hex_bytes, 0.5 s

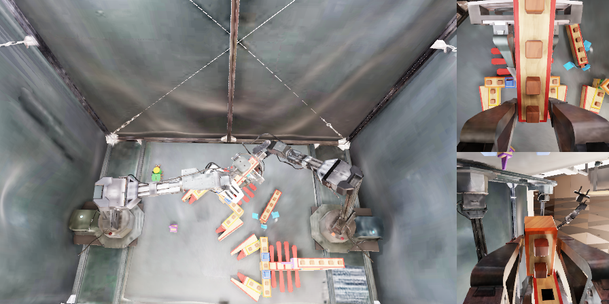R 42 1040 346, -67 35 -65, 69 -1 -72, 31. L 22 969 316, 23 95 22, 69 0 -72, 31. Camera 1235, 2 90 43, 100 -2 0

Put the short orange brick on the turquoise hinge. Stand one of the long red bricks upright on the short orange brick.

7FF7FB7FF800800800FFF7FE7FB8128028047F8FFF
